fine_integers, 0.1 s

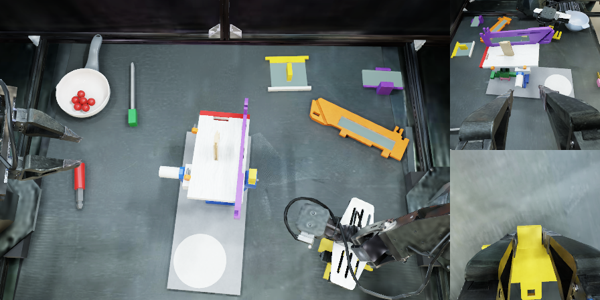R -60 -208 37, 9 27 -96, 94 -34 -1, 28. L 29 204 303, 8 -87 -49, -100 -9 1, 29. Camera -173 -23 868, 35 2 -94, 2 -100 -1
-6022,-20811,3651,-24148,-16977,-3419,2768,2941,20401,30346,16564,-15044,9663,2898

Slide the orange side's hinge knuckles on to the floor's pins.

-5718,-21198,3173,-24287,-16946,-3381,0,2922,20399,30343,16559,-15055,9675,2868
